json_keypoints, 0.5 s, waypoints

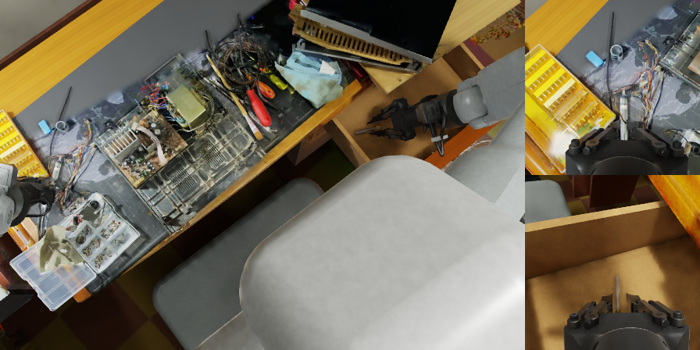R 233 -403 -147, 35 40 -85, 91 -35 21, 22. L 522 223 15, 25 -28 -93, -75 -66 0, 10. Camera 97 18 1266, 14 -11 -98, -61 -80 0
{"right": {"points": [191.6, -451.2, -45.4, 214.3, -395.3, -151.2, 252.7, -410.1, -142.4]}, "left": {"points": [492.5, 257.1, 125.6, 510.9, 213.1, 14.5, 533.5, 232.8, 14.5]}}

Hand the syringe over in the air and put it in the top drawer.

{"right": {"points": [191.6, -451.1, -45.0, 214.5, -395.2, -150.8, 252.9, -409.9, -141.9]}, "left": {"points": [469.4, 280.8, 156.9, 490.9, 240.5, 45.5, 506.3, 253.3, 45.6]}}
